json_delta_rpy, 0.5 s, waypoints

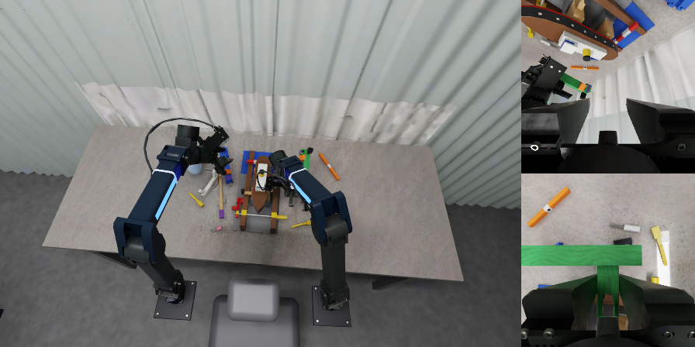R 395 -149 174, 19 -30 -93, -97 8 -22, 24. L 430 114 344, 45 -58 -68, 80 61 1, 49. Camera -82 -27 1173, 47 2 -88, 4 -100 0

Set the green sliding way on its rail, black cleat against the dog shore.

{"right": {"position": {"x": -49.7, "y": 51.1, "z": 36.5}, "rotation": {"roll": 6.0, "pitch": -9.0, "yaw": -4.7}, "grip": 0.00}, "left": {"position": {"x": 43.3, "y": -114.6, "z": -25.7}, "rotation": {"roll": -4.0, "pitch": -14.7, "yaw": -30.8}, "grip": 0.59}}
